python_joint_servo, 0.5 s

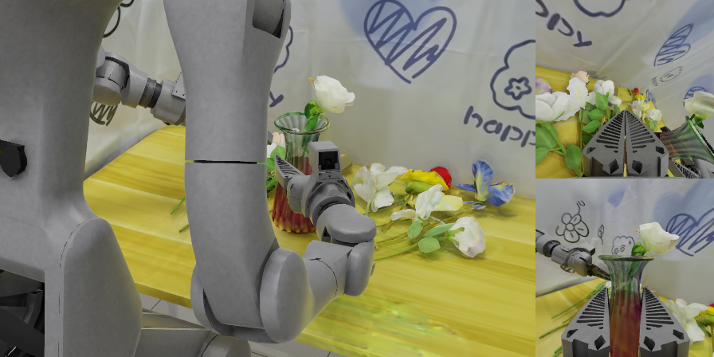R joints -96 -10 2 -96 7 15 35, 497 -97 142, 81 58 -9, 58 -82 0, 74. L joints 59 17 5 -88 -48 59 -21, 592 16 124, 49 -75 -44, -32 -62 71, 0. Camera -601 -542 744, 80 37 -48, 42 -91 0
right.servo_j([-1.680, -0.175, 0.033, -1.683, 0.129, 0.265, 0.612])
right.gripper.move(0.074)
left.servo_j([1.038, 0.289, 0.085, -1.531, -0.834, 1.029, -0.371])
left.gripper.move(0.000)

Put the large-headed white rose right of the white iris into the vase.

right.gripper.move(0.069)
left.servo_j([1.137, 0.210, 0.047, -1.717, -0.836, 1.125, -0.105])
left.gripper.move(0.010)
